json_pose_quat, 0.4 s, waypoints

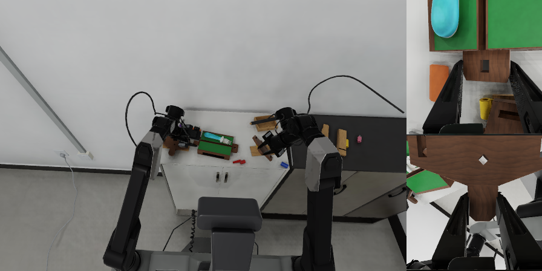R 407 -182 102, 10 45 -89, -68 -62 -39, 28. L 499 101 24, 19 -62 -76, -91 18 -37, 44. Camera -84 50 927, 56 2 -83, 3 -100 0
{"right": {"position": [0.407, -0.182, 0.102], "rotation": [0.234, -0.898, 0.369, 0.043], "gripper": 0.028}, "left": {"position": [0.499, 0.101, 0.024], "rotation": [0.114, 0.548, -0.761, 0.328], "gripper": 0.044}}

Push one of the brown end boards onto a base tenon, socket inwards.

{"right": {"position": [0.412, -0.159, 0.125], "rotation": [0.310, -0.792, 0.504, 0.151], "gripper": 0.000}, "left": {"rotation": [0.114, 0.547, -0.761, 0.328], "gripper": 0.000}}
